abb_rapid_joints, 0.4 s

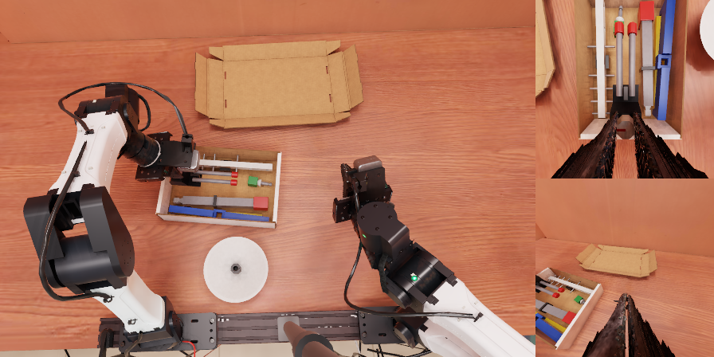R joints 38 48 23 2 25 11, 282 -120 200, 92 19 -33, 21 -98 1, 0. L joints 7 109 81 -67 22 104, 335 230 97, -5 -38 -92, -99 11 0, 20. Camera 38 30 885, 33 0 -95, -3 -100 -1
T_ROB_R: MoveAbsJ [38.4,48.2,22.8,1.6,24.6,10.8], vmax, fine, tool0;
T_ROB_R: g_MoveTo 0.0;
T_ROB_L: MoveAbsJ [7.2,109.3,80.6,-67.0,21.6,104.4], vmax, fine, tool0;
T_ROB_L: g_MoveTo 20.0;

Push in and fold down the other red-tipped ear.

T_ROB_L: MoveAbsJ [7.6,110.8,79.0,-66.8,22.1,105.3], vmax, fine, tool0;
T_ROB_L: g_MoveTo 0.0;
